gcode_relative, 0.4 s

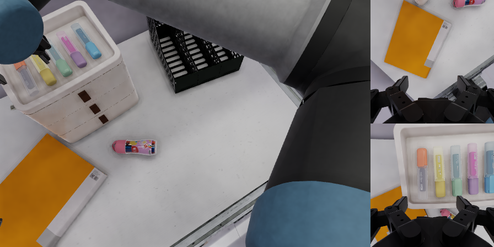R 566 137 324, 17 1 -99, 2 -100 0, 85. L 330 307 324, -2 1 -100, -65 -76 0, 85. Camera 152 7 744, 30 -20 -93, -53 -85 1

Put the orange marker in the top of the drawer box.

T1 G91 G1 X-0.8 Y-5.4 Z7.6 A0.0 B0.0 C0.0 S84.6
